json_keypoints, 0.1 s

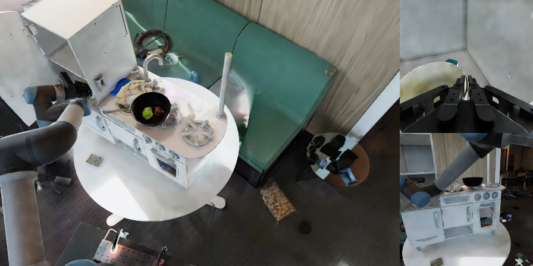R 740 481 435, 73 -48 -49, -55 -84 0, 6. Camera 52 -321 1535, 49 18 -85, 35 -94 0
{"arm": {"points": [652.5, 538.3, 493.7, 747.3, 491.6, 435.5, 733.2, 470.1, 435.5]}}

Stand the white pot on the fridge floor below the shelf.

{"arm": {"points": [658.7, 538.5, 492.9, 751.4, 488.5, 434.6, 740.3, 471.8, 434.6]}}
